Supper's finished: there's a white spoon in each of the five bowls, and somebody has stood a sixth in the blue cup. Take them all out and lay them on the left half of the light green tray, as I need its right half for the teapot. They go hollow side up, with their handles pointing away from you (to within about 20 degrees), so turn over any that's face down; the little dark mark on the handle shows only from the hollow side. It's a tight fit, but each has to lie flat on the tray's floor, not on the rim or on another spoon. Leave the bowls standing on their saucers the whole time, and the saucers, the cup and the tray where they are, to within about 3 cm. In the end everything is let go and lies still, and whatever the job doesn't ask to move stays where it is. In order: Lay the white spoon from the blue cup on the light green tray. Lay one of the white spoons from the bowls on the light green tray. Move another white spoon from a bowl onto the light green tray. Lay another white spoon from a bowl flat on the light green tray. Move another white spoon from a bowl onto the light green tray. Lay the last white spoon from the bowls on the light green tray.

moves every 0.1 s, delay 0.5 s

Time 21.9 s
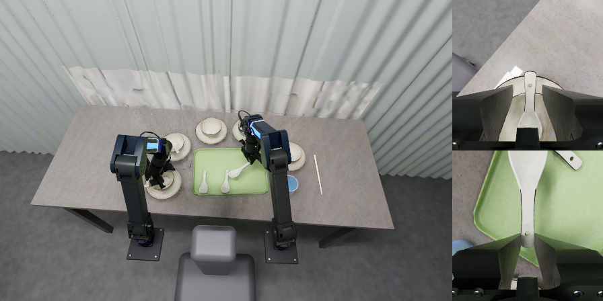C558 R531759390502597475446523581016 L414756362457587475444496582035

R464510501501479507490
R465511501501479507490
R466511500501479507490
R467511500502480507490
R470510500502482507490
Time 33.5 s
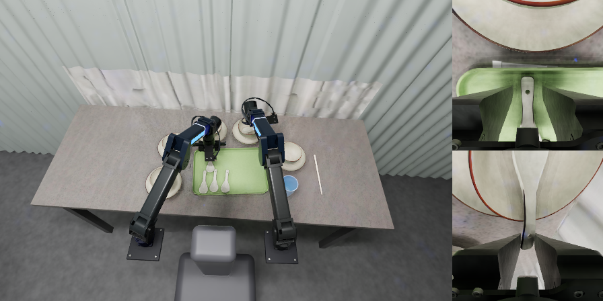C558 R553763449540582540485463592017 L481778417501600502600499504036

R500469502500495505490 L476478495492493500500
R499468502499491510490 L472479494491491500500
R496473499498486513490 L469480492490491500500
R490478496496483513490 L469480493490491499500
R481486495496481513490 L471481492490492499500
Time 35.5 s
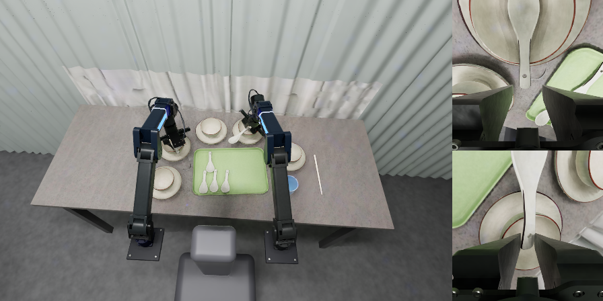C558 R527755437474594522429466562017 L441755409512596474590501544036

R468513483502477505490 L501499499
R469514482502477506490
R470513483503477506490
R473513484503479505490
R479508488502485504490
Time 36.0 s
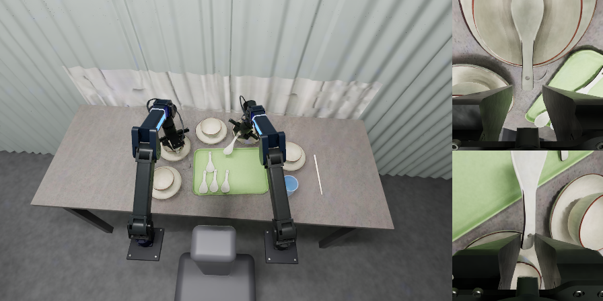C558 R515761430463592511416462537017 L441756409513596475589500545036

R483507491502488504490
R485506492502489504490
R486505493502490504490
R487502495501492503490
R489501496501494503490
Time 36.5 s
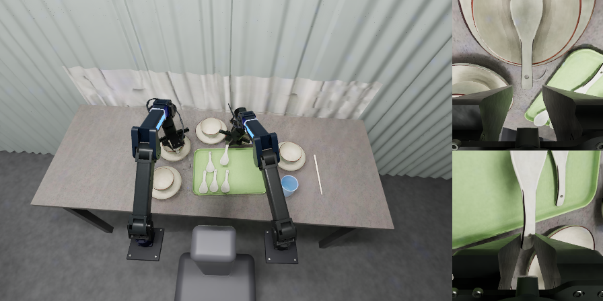C558 R503768422456590499410456507017 L441755409513596475589499545036

R490502495501495503490
R490503495501495503490
R490501496501495503490
R490501497501495503490
R491501497501496503490
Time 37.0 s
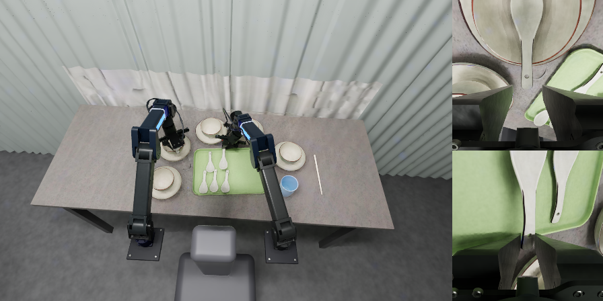C558 R499772419455589495411455494017 L441755409513596475589499545036

R492500497500497503490
R494498498500498503490
R495498499
R495497499
R495497499
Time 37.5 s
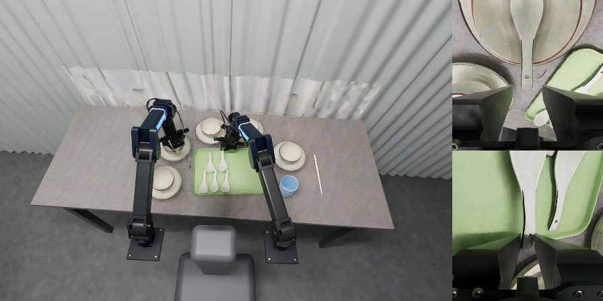C558 R497774417455589493412454487017 L441755408513596475589499545036

R495497499
R496498499
R497499499
hold
hold
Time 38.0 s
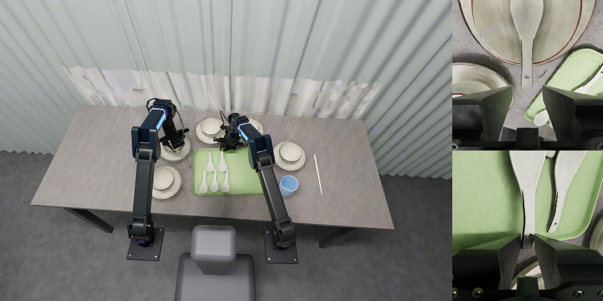C558 R496774417454588492413453486017 L441755408513596475589499545036

hold
hold
R501503500500502501490 L501505498
R501506501499503502490 L502510496
R501505503500503501490 L502513497
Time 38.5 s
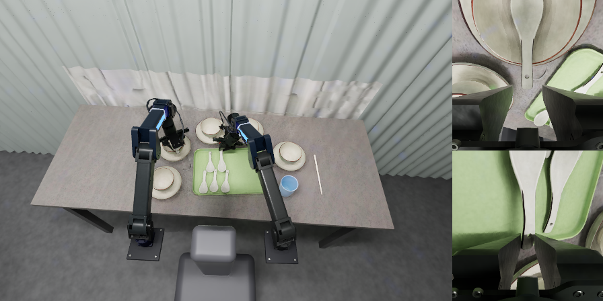C558 R495774417452588492414452486017 L441755408513596475589499545036

R501505504 L504513499
R502506502 L503510500
R502505501 L503507500
R502503501500501500520 L502502502501500500464
R502502501500501500520 L502499503501500500464
R502501501500501500516 L501499501501500500479
R502501501 L501500499500500500484
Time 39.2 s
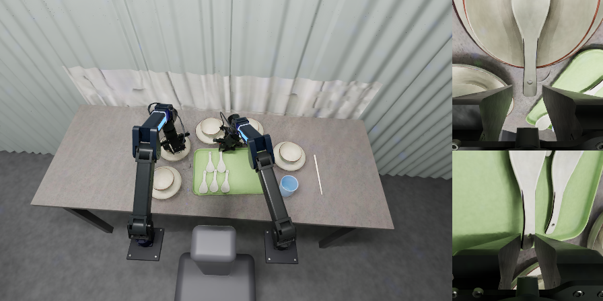C558 R495776417451587493414450487017 L442762406513595473589500545036

R502501501 L501499500500500500484
L501499501500500500484
hold
R500494500 L501497499
R501487500 L500493499
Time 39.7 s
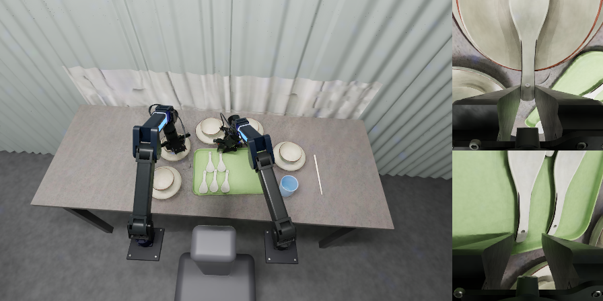C558 R495777416451587493414450487035 L442763406513596474589500545016

R508480498501501498500 L500484500
R516476497502502496500 L500476500
R525478498503503494500 L503478501501494502490
R531481497504503493500 L506485501501488504490
R534483496504502493500 L510490502501483506490
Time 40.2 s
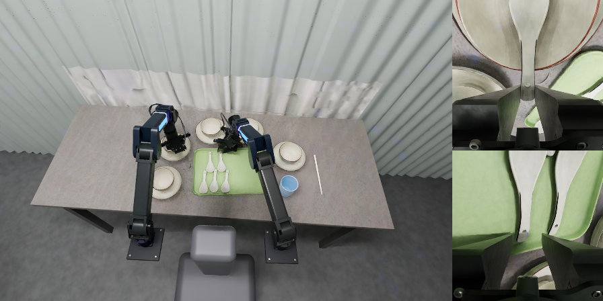C558 R495776416451587493414450488035 L442762406513596474589500545016

R534484496504501493500 L511490503501480507490
R534485495505501494500 L510491505502479508490
R534486494505501494500 L508492505502478508490
R534486496505501493500 L507493505502478508490
R534486496505501493500 L506493506502478507490
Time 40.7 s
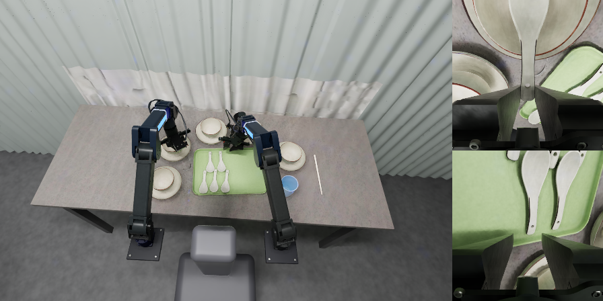C558 R507766413458590496410457491035 L445754406513596475583503556016

R534486494505502493500 L506494506502478507490
R534487494505502493500 L506494506503478507490
R535487495505501493500 L507494507503478507490
R535487495505501493500 L507495507503478506490
R535486494505502493500 L506497506502478506490
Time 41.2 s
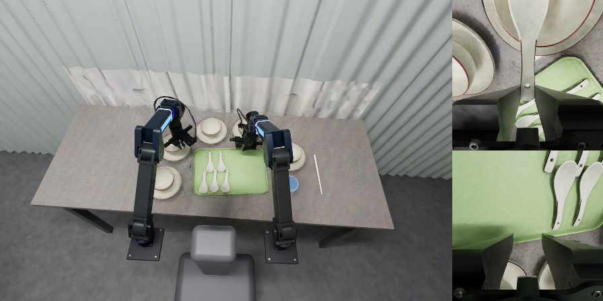C558 R521761410465594502406466492035 L449752407509597479562511577016

R534486494505502493500 L505499506502478506490
R534487494504501493500 L506500506502478506490
R535487493504501493500 L506502505502478505490
R536487493505501493500 L506503505502478505490
R535486493505502493500 L505504506502477504490
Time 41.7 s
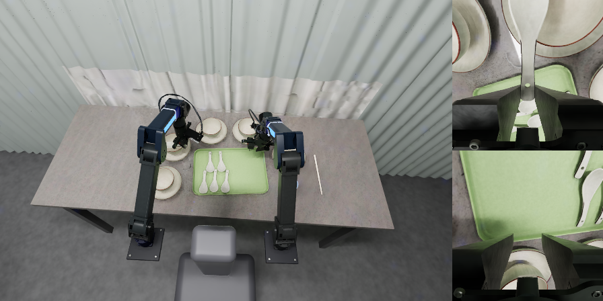C558 R539755406476597509403476495035 L453750408505598483528515595016

R535486494505502493500 L506506506502477504490
R534487493505501493500 L506506507502477504490
R535487493505501493500 L507506508502478503490
R535486493504502493500 L506507507502478503490
R531487494504501494500 L506507507503477503490
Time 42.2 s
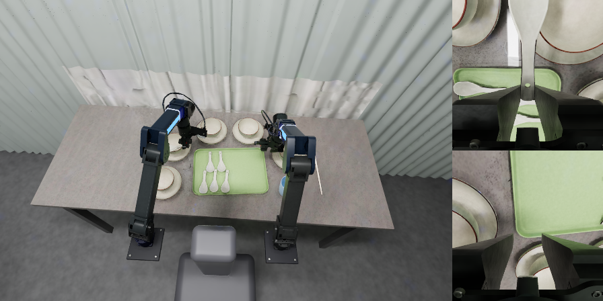C558 R554751402485598514401485498035 L456750409502599485497515599016

R527489495504501494500 L507508507503477503490
R520491496503500495500 L507509508503478503490
R516492498503500496500 L506510507502478503490
R511493499502500497500 L506509508503477503490
R509494499 L506508509503477502490
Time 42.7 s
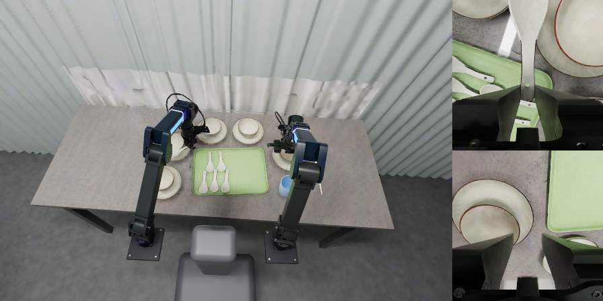C558 R570745398495598521400494502035 L459753410502599486463514592016

R505495500 L506509509503477502490
R503496500 L506509508503477502490
R501496501 L506509509504478502490
R501496501 L506510509504478502490
R501496501 L505512508503477502490
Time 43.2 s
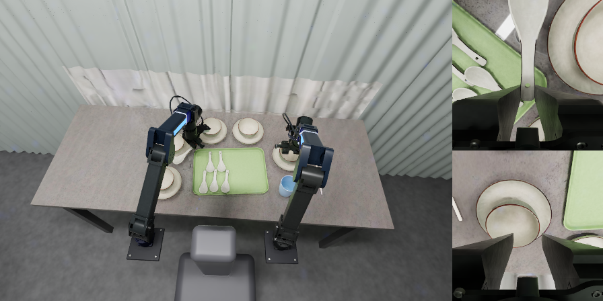C558 R578743396500597523400499503035 L463758411502599488433510573016

R501496501 L505512508503477503490
R500497501 L505513509504477503490
L505512509504479502490
L503508509504486502490
L501507508503489502490
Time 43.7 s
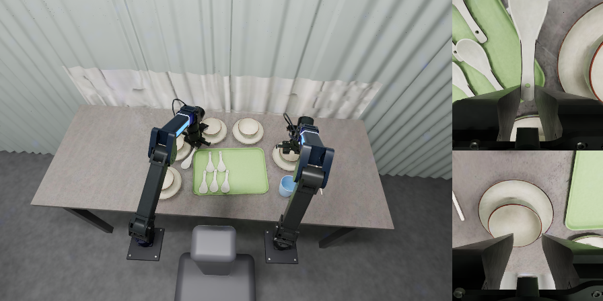C558 R578743396500597523400500503035 L465762413502599490411507546016

L501507507503489502490
L501506508504489501490
L500507508504490502490
L500507508504491502490
L500506507503493502490
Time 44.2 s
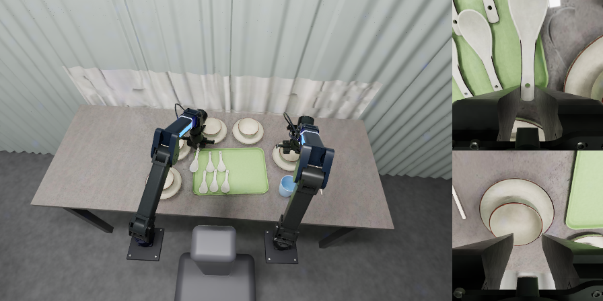C558 R579742396501597524400500503035 L468767413502600492402504518016

L499505506503495501490
L498502506503498501490
L498500507503499501490
L499499507503500501490
L499499508503500501490
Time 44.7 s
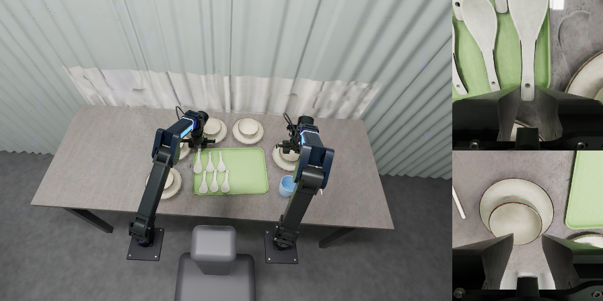C558 R579742396501597524400500503035 L469770414502600494400502503016

L498499507503500501490
L498500505
L499500503
hold
hold
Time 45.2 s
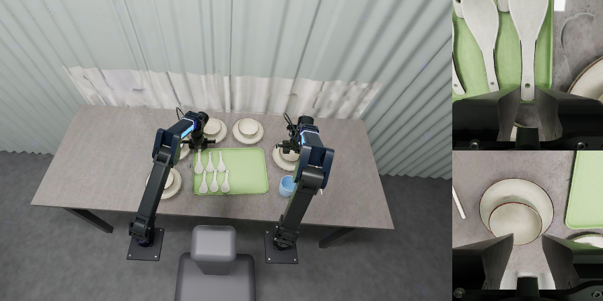C558 R579742396501597524400500503035 L469771415502600494400502500016

hold
hold
L500504500
L500507501501501500490
L500509500
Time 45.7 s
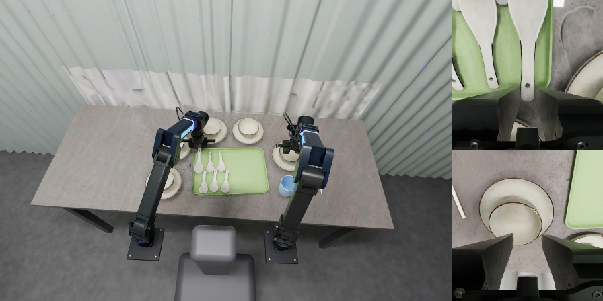C558 R579742396501597524400500503035 L468771416501600496400501500016

L500509500
L500506500
L500504499
L500502499500500500520
L500501499500500500520
L500501499500500500516
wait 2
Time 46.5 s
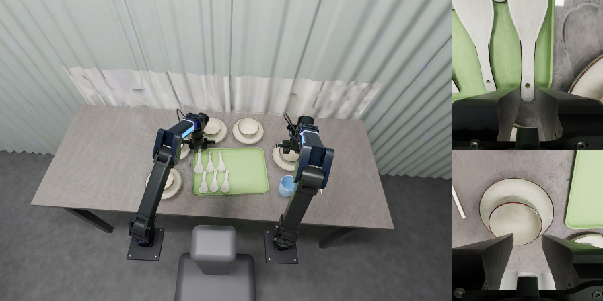C558 R579742396501597524400500503035 L468774416501600497400501500016

hold
hold
L500493500
L500486501
L500478499503502500500
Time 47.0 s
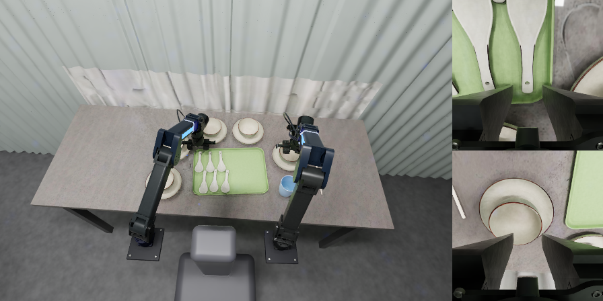C558 R579742396501597524400500503035 L468775416501600496400501500036

L500474496505503500500
L501470495509504499500
L502469495511505499500
L501468495512506499500
L501468494513506499500
L501469493513506498500
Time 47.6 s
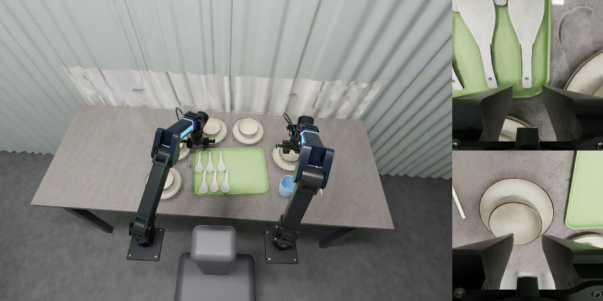C558 R579742396501597524400500503035 L468768414501600499400501501036

L502468494514506498500
L501468494514506498500
L501467494514506499500
L501471495512505499500
L502475496511505499500
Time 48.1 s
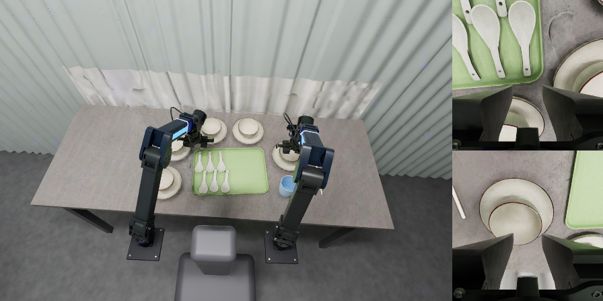C558 R579742396501597524400500503035 L467753409503599516400501509036

L501481497508504499500
L501484498507503499500
L501489499505502499500
L502492500504502499500
L502495501
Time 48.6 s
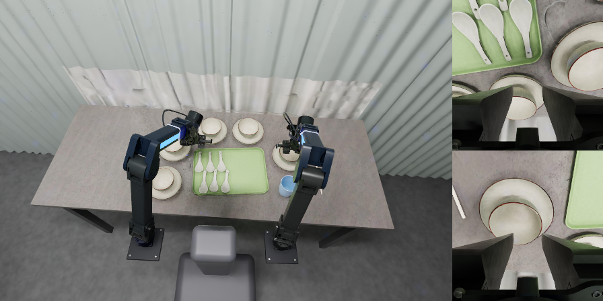C558 R579742396501597524400500503035 L467739405507594534401501517036

L502497501
L502498501
L502498502
L502497502
L502497502
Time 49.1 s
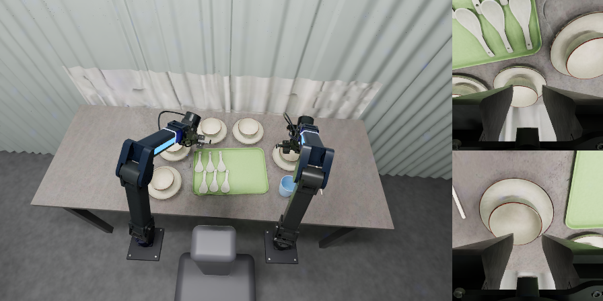C558 R579742396501597524400500503035 L467734404508591540402501519036

L502498501
L502499501
hold
hold
hold
hold
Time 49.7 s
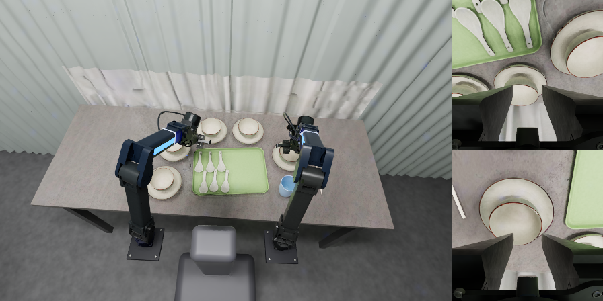C558 R579742396501597524400500503035 L467734404509591541402501520036

hold
hold
hold
hold
hold
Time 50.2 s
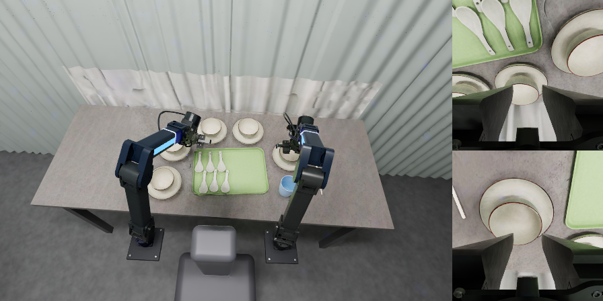C558 R579742396501597524400500503035 L467734404509591541402501520036

hold
hold
hold
hold
hold
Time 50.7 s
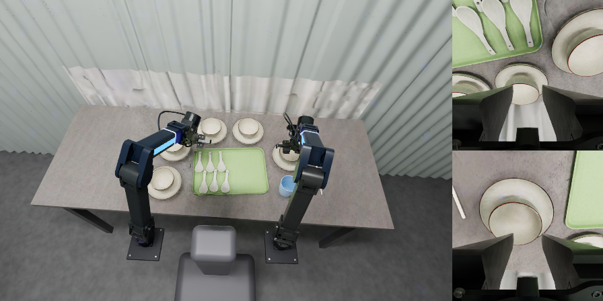C558 R579742396501597524400500503035 L467734404509591541402501520036

done
